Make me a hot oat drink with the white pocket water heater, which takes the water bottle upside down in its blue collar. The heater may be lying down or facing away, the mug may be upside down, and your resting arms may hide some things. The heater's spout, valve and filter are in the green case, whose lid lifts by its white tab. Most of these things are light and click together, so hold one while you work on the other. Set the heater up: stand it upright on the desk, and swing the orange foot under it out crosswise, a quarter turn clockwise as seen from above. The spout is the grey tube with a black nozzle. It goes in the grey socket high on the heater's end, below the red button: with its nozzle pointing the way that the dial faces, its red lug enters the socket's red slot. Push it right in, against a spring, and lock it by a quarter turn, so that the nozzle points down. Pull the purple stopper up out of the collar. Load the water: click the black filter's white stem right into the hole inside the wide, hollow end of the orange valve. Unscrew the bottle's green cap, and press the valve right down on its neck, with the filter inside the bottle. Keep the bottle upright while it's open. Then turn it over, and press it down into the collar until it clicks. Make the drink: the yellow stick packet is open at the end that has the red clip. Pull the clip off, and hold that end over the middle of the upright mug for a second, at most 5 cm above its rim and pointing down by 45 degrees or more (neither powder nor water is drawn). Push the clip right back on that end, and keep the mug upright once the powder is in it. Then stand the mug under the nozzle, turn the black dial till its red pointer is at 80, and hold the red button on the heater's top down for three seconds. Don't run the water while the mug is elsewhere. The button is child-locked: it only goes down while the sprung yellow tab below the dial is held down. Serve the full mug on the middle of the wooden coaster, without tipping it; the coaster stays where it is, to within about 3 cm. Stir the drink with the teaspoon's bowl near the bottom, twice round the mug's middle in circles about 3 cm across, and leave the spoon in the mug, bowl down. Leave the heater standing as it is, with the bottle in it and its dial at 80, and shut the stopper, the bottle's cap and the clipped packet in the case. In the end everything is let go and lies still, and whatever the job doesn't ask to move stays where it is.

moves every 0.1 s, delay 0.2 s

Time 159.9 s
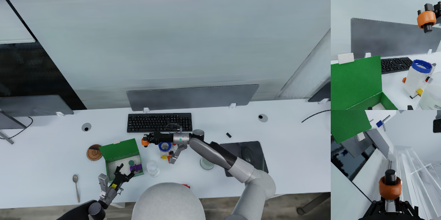C560 R466735342400502506494444417016e595739291 L444782318542525587591485461068e368710232

R507501486507501500490 L521511485504501500500
R508501482510502500490 L527508486510500501500
R509502478511502499490 L536511482511501500500
R506502487507501499490 L524509487505501500500e508531502
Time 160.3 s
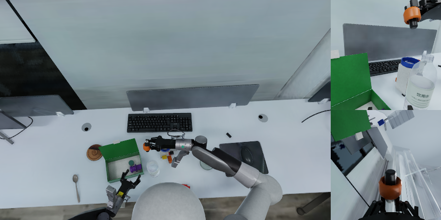C560 R469735334400502508492458410016e601739286 L454785311542514590591492459068e370723237

R505504488507501499490 L525507491505501500500e510531499
R506504487510502500490 L528504492509500501500
R506505485509502500490 L532504492509501500500
R505505489506502499490 L524504494507501500500
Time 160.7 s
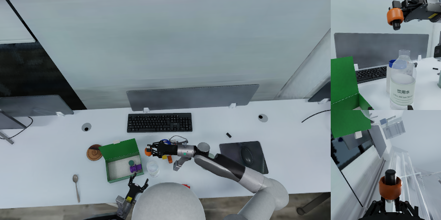C560 R471735329401501510490470405016e605738282 L465787307543504590590499457068e374736240

R505506489509502499490 L512503497503500500500
R505507489511502499490 L504502499
R504509489510501499490
R503506494506501500490
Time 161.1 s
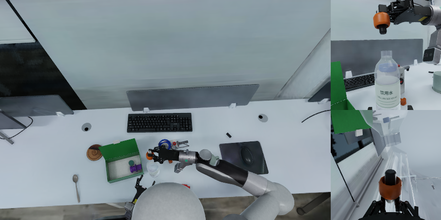C560 R472737324401501512488481403016e608738278 L469788306543500590590501457068e378743241

R503505496505501500490
R503505496506502499490
R503505495506502499490
R503505495506501500490
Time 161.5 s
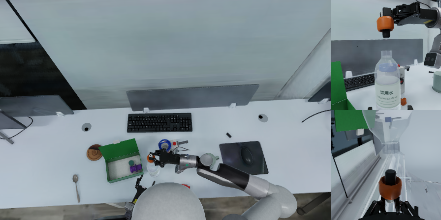C560 R473740322401500514486491401016e609738276 L469788306543500590590501457068e378743241

R503506495506501500490
R502505496505501500490
R501503498
Le500501495
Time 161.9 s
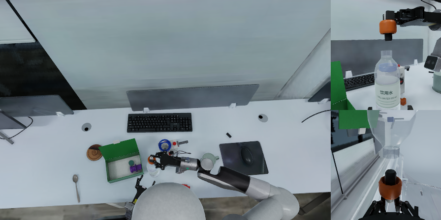C560 R474741320401499515485500401016e610738274 L470788306543500590590501457068e378743241

Le500501495
hold
hold
hold
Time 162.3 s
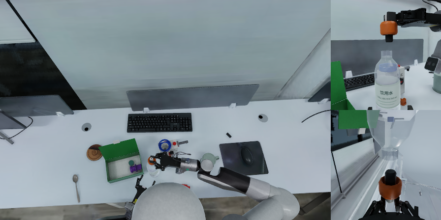C560 R474742319401499515485500401016e611738274 L470788306543500590590500457068e378744240

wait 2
R498506501 L504500514
R496511501 L508500525
R496510500 L507497522
R498504500 L507497518
L507499517
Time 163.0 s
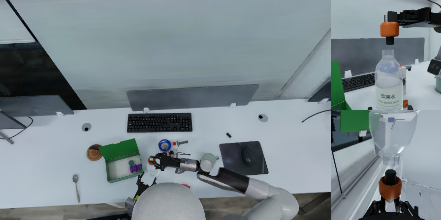C560 R473745320401499515485500401016e610739274 L472788313543501590590500457068e379745243

L508498517
L505498510
L504498509
L504499509
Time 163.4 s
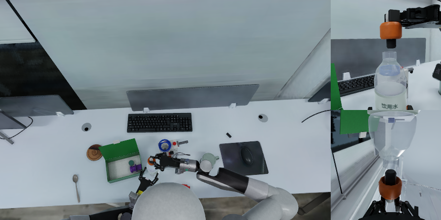C560 R473745320401499515485500401016e610739274 L474788318543500590590500457068e380747245

L504499509
L504499508
L504499508
L504499509
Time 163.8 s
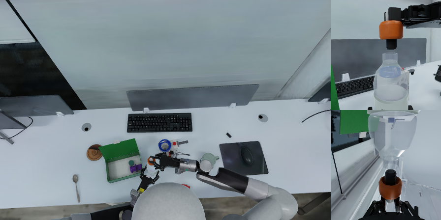C560 R473745320401499515485500401016e610739274 L475788321543500590590500457068e382748247

L503499508
L502499505501500500460
L501499502501500500460
L500499501500500500460
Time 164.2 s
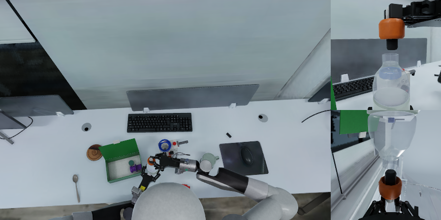C560 R473745320401499515485500401016e610739274 L476788323543500590590500457060e382748248

L500499501500500500460
L500499501500500500460
L500499501500500500460
hold
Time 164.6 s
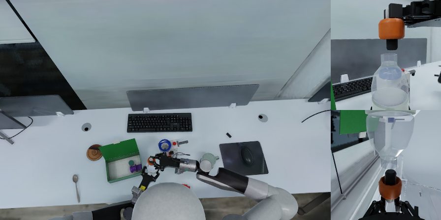C560 R473745320401499515485500401016e609740275 L476788323543500590590500457058e382748248

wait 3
R498500502
R496500504
R497500503
hold
R499504500
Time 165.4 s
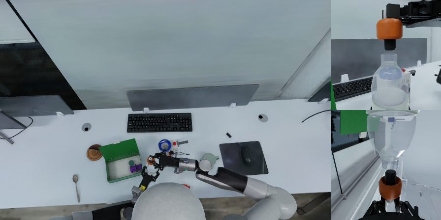C560 R472745321401499515485500401016e609740275 L476788323543501590590500457058e382748248

R500508500
R500511499
R500512499
R500512499
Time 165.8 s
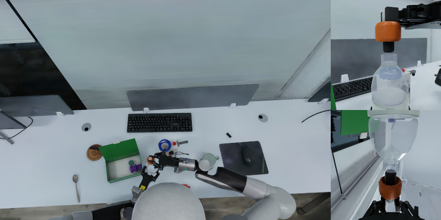C560 R472747321401499515485501401016e608741275 L476788323543501590590501457058e382748248

R500512499
R500512499
R499511499
R499511499
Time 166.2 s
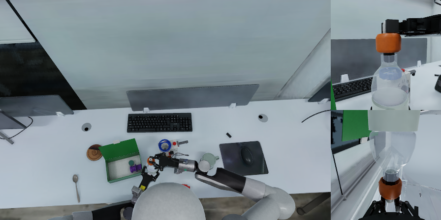C560 R472751321401499515485501401016e608742275 L476788323543500590590500457058e382748248

R500511499
R500513498
R500515499
R500513499
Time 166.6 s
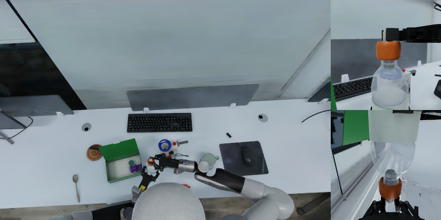C560 R472753321401498515485501401016e607743275 L476788323543501590590500457058e382748248

R500510499
R500511499
R500512499
R500515499
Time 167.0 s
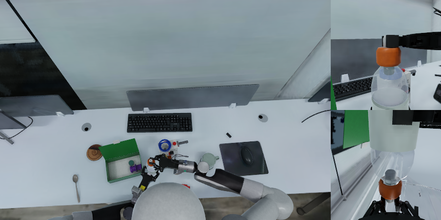C560 R472755321401497515485501401016e607744275 L476788323543501590590500457057e382748248

R501518499498500497490
R501519499498500497490
R501519499498500497490
R501519499498501496490
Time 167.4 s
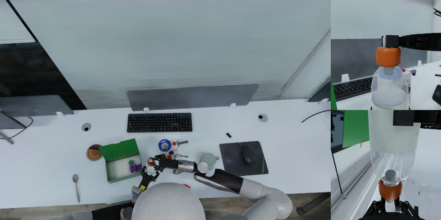C560 R472755321401495515485502401016e606744275 L476788323543501590590500457057e382748248

R502518498497501496490
R500500500500500500490
hold
hold
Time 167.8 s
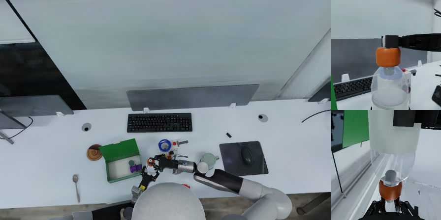C560 R471755321401495515485501401016e606745275 L476788323543501590590500457057e382748248

R500502500
R500502500
R500502500500500500518
R500502500500500500518
R500502500500501499516
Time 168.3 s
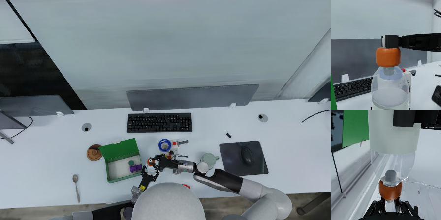C560 R471755321401495515485502401017e606745275 L476788323543500590590501457057e382748248

R500502500 L498501501
R500502499
R501502499
R501502499
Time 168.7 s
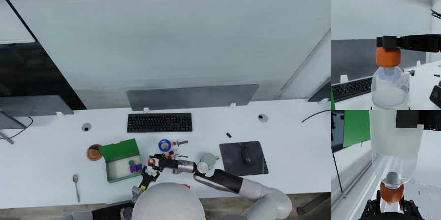C560 R471755322401495515485502401033e607744274 L477788323544500590590501456057e382748248

R515502497
R530503495
R525504497
R524497501
R528487502498501499500
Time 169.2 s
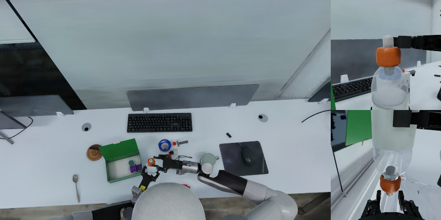C560 R479756321401496515484502401033e611741270 L476788323543500590590500457057e382748248

R525489504
R523489508500502498500 L500488500501500501490
R527487513500502498500 L500476500501501502490
R527487515500502498500 L500472501
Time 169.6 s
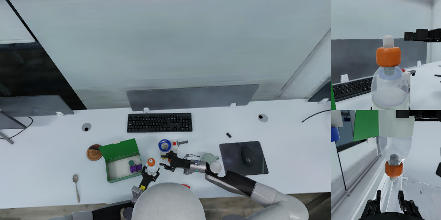C560 R490751323401497517483500401033e617733265 L476786323543501590590501457057e381747248

R528492517500503498500 L500477503504502505490
R531497519500503498500 L501480504507504509490
R531499518500503499500 L501482504507504510490
R531500518500503499500 L501484504506504511490
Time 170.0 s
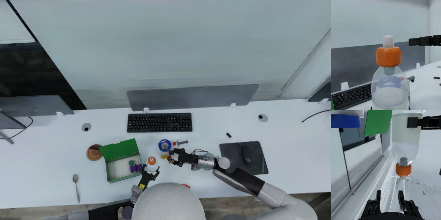C560 R499748328402499519481499402033e620729262 L477778324546499589588510454057e379743248

R532500519 L502485504507505511490
R531500519500503499500 L500486505507504510490
R531500519500504499500 L500488505507504511490
R532500518500505499500 L501487505507505511490
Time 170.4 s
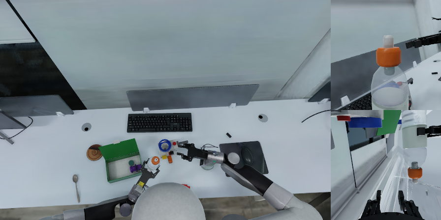C560 R511748335402500522478499402033e622725259 L478773325552499586583527450057e376738248

R531499518501505500500 L500487505507504510490
R518500510 L500485506509504512490
R506501503 L502484506510505515490
L502482507512505515490
